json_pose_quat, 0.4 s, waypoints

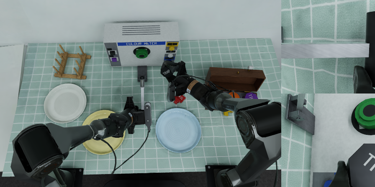R 413 -97 121, 73 62 -30, 37 1 93, 50. L 263 32 33, 48 -23 -85, -87 -1 -49, 18. Camera 3 -5 858, 38 2 -92, 0 -100 -2
{"right": {"position": [0.413, -0.097, 0.121], "rotation": [0.183, 0.422, 0.686, 0.564], "gripper": 0.050}, "left": {"position": [0.263, 0.032, 0.033], "rotation": [0.098, -0.661, 0.698, -0.257], "gripper": 0.018}}

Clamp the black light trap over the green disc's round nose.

{"right": {"position": [0.430, -0.043, 0.122], "rotation": [0.233, 0.231, 0.778, 0.536], "gripper": 0.008}, "left": {"position": [0.261, 0.031, 0.031], "rotation": [0.094, -0.663, 0.698, -0.255], "gripper": 0.000}}
